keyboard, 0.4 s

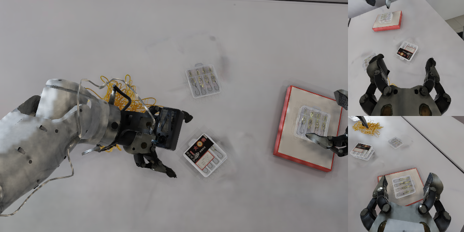R 418 793 239, -71 41 57, 57 -16 81, 101. L 129 814 168, 90 42 -12, -20 16 -97, 102. Camera 883, 14 95 27, 99 -14 0

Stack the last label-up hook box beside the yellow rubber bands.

L> d36 f4 s7 e7
